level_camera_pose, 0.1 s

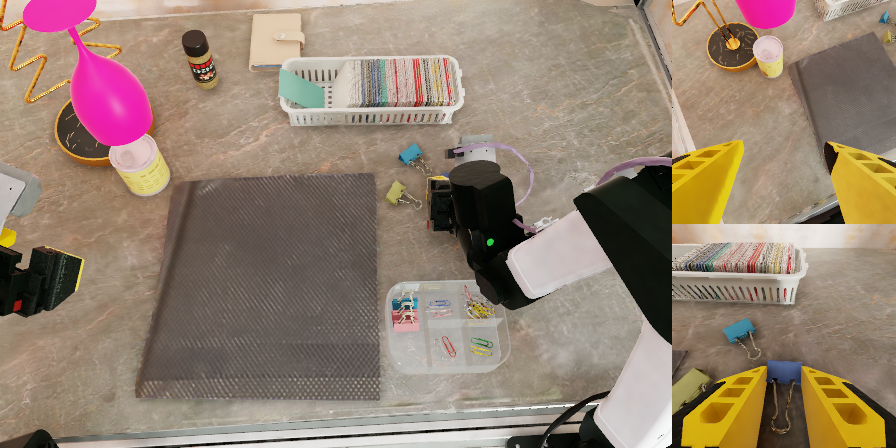R 165 687 413, -5 54 84, 100 0 6, 31. L -328 537 239, 22 82 53, 93 -1 -37, 80. Camera 703, -1 89 45, 100 1 0
R541672353495554584600500506031 L418634310522582553593499463080

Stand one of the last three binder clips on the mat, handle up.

R539664350493563578600500509026
